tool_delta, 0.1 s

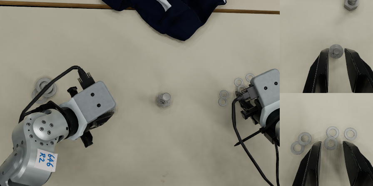R 220 665 91, -28 75 60, 91 1 42, 26. L -67 619 52, 53 80 29, 50 -2 -87, 18. Camera 683, 0 99 13, 100 0 0

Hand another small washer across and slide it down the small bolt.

R497499504500500500499 L494500507500500500482
